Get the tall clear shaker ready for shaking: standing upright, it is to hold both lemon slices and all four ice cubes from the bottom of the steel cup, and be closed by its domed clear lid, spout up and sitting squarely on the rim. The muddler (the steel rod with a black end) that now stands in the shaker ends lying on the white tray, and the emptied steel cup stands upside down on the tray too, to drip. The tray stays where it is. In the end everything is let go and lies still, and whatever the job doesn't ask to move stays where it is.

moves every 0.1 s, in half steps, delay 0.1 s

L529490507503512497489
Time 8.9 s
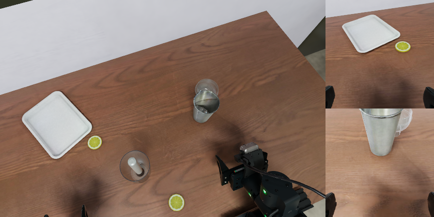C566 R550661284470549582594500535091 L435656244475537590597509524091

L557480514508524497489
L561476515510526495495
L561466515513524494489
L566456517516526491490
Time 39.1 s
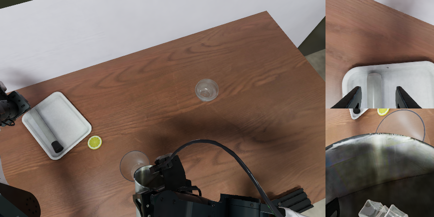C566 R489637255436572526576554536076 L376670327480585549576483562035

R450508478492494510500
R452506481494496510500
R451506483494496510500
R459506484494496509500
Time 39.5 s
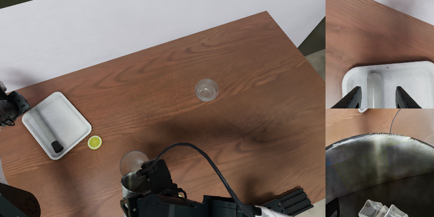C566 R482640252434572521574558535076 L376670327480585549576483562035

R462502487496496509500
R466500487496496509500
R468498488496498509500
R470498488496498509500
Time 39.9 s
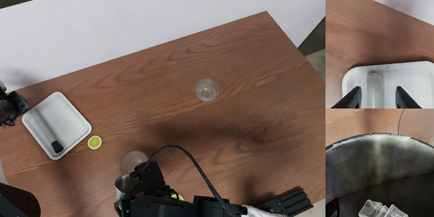C566 R478643251433572518573559535076 L376670327480585549576483562035

R468496488496498509500
R469496490497496507500
R474494490499498508500
R477488493498498510500
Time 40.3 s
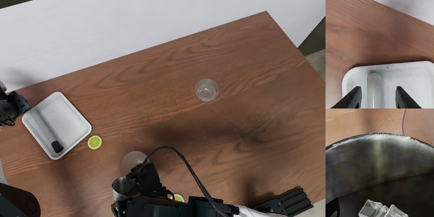C566 R476645250433572517573560534076 L376670327480585549576483562035

R479484494500498511500
R483486495501498509500
R483486495501498509500
R484486496501500509500
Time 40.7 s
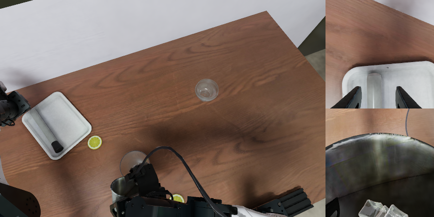C566 R475644250432571516572561535076 L376670327480585549576483562035

R489490496
R493494497
R496496500
R497496503
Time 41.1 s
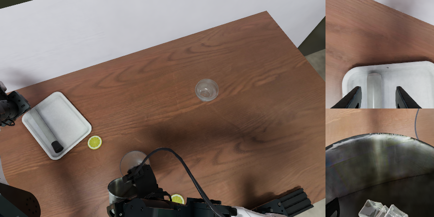C566 R474643249430570516570563535076 L376670327480585549576483562035

R497496503
R497498501
R497496501
R499496502
R499496502
R499496502
R499496502
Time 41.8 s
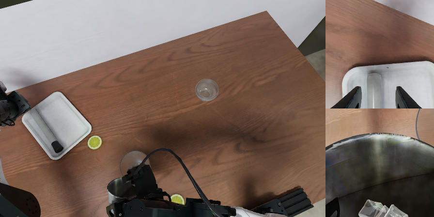C566 R474643249430569516570563535076 L376670327480585549576483562035

R499496502
hold
R499490513485502505500
R501484526469504507500
R499480523457502511500
R496476509452498513500
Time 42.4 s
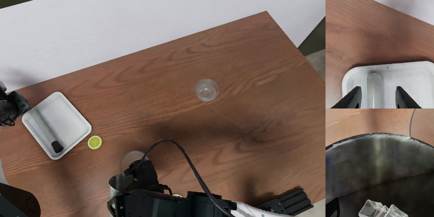C566 R474643252430570514570565528076 L376670327480585549576483562035

R493474495447492514500
R493474491445490513500
R492478493445490513500
R495482490446488511500
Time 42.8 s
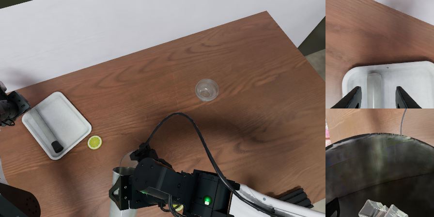C566 R475642256426568500567573510076 L376670327480585549576483562035

R498480489449488510500
R495474490453488511500
R497470490454490512500
R498472493454490512500
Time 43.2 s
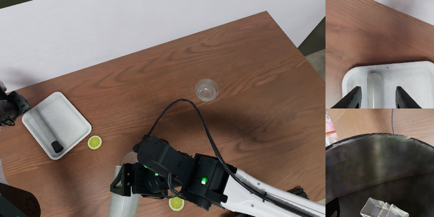C566 R475643257425564484565576493076 L376670327480585549576483562035

R498470493454490512500
R498470495454490512500
R496464494454490514500
R497460497454492514500
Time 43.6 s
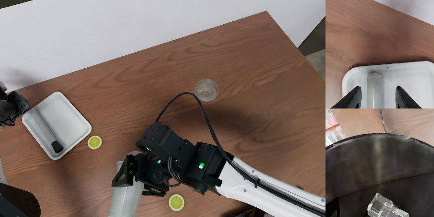C566 R476643258423557471564574478076 L376670327480585549576483562035

R497456497454492514500
R499454497454492514500
R500452496456492515500
R501452496454492514500
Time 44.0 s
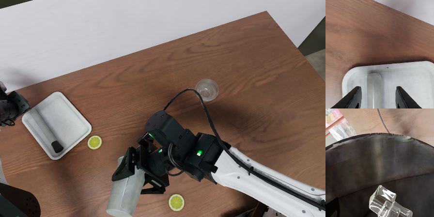C566 R475640260421548461561570463076 L376670327480585549576483562035

R501450496454492514500
R503450497452492513500
R503448497452490513500
R506450496451490511500
